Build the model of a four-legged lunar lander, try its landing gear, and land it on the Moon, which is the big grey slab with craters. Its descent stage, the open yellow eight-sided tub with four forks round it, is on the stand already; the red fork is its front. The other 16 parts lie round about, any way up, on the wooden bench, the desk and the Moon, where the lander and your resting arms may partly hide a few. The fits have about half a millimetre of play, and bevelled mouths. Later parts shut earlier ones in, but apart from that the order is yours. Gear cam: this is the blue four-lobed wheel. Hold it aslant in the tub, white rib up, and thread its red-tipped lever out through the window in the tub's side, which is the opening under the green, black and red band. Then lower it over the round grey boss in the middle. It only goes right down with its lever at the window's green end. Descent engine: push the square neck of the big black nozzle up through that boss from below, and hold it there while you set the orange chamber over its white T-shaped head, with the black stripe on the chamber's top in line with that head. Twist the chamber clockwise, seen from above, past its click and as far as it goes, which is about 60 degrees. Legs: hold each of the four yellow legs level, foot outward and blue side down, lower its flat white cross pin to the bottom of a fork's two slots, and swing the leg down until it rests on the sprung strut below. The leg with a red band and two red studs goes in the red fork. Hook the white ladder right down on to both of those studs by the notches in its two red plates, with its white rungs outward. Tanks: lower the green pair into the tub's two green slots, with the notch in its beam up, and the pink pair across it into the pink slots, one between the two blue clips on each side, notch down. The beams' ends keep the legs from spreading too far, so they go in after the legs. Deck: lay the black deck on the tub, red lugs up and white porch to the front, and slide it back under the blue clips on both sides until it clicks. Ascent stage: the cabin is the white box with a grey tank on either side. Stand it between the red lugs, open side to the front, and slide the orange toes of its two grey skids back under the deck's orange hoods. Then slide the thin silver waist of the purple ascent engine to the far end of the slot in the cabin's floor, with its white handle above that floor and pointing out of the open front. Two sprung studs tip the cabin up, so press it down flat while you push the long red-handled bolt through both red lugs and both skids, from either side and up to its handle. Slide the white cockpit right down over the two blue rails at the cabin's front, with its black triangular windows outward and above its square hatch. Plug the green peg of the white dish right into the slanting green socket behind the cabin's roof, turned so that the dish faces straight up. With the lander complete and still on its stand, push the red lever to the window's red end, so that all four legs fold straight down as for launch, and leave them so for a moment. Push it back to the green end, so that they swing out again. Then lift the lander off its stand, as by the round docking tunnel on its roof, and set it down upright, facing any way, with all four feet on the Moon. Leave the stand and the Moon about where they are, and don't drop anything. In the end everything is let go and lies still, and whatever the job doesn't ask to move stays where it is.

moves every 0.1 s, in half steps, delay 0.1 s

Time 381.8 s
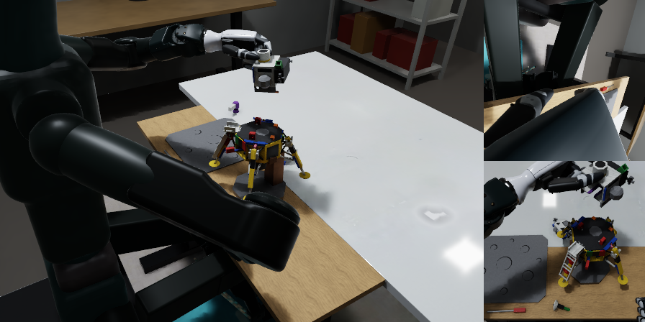C536 R474664424457571555453430553028e508597343 L515587473555498416583494555028e419606532

L488546495498496506490
L486546493498496504490
L487552491498498506490e485498509
L488546493498498506490e487486513
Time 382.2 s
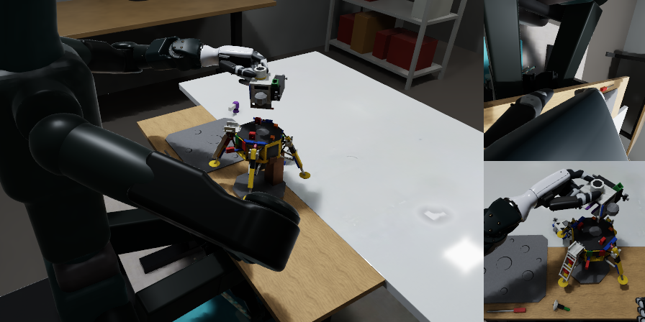C536 R474664424457571555453430553028e508597343 L513597472557499418582498557028e415609533

L488534495502498504490
L492516497
L494514496
L496516498498500502490e501476510
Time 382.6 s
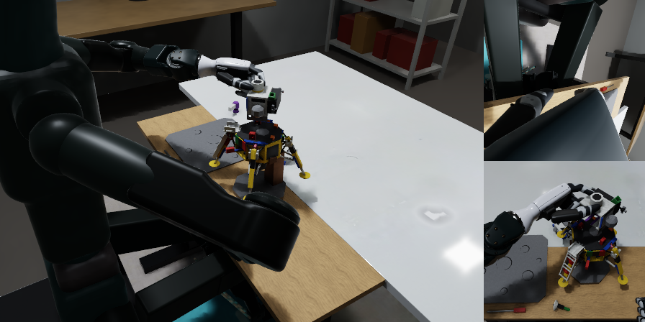C536 R474664424457571555453430553028e508597343 L512604471558501419581500558028e414608534

L498516498e503468512
L500514502
L500508502
L500510500
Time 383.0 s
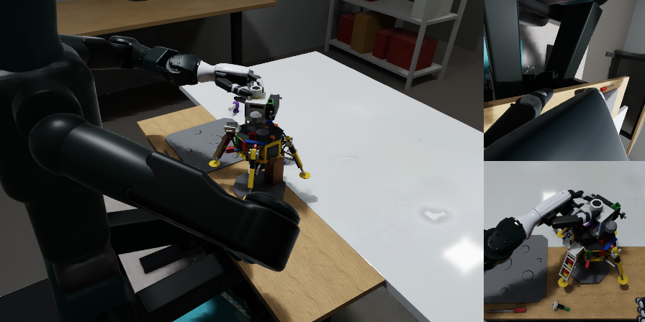C536 R474664424457571555453430553028e508597343 L511607470558501419581502558028e414605535

L500506500e506478506
Le506476506
hold
L502492502
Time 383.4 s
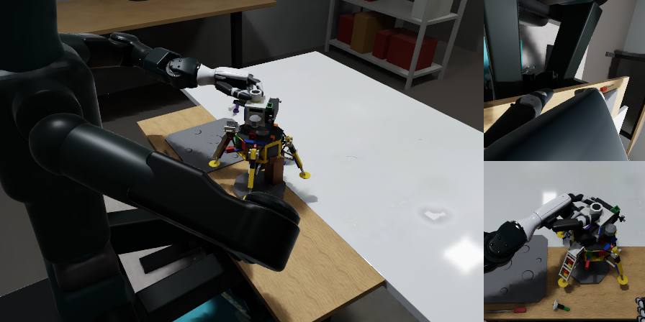C536 R474664424457571555453430553028e508597343 L511609470558501419581502558028e414603536

L500496502
L500498500
hold
hold
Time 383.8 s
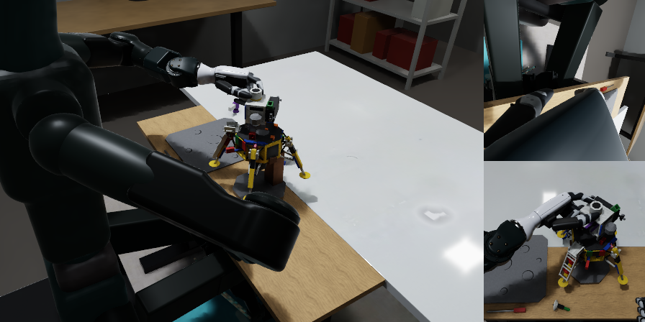C536 R474664424457571555453430553028e508597343 L511609470558501419581501558028e414603536

hold
L504502500502498504490
L506506500501496508490
L506506500501496508490
L506506496502498506490e516466503
L504510494e516466503
